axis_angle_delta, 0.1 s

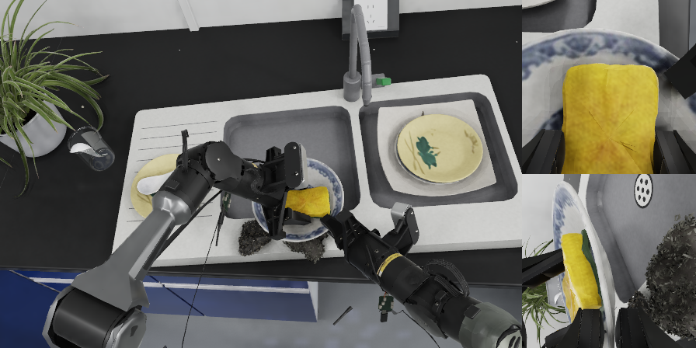R 303 2 155, 66 64 -39, -26 -29 -92, 5. L 345 55 161, 9 -58 -81, -100 -9 -5, 45. Camera 19 -8 855, 48 17 -86, 7 -98 -16

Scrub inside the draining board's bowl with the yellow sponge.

right position: 0.4 0.0 0.7; rotation: 0.88 -0.39 -0.26 2.3; gripper: 0.0
left position: 1.1 -0.8 -0.3; rotation: -0.65 0.26 -0.72 1.4; gripper: 4.1
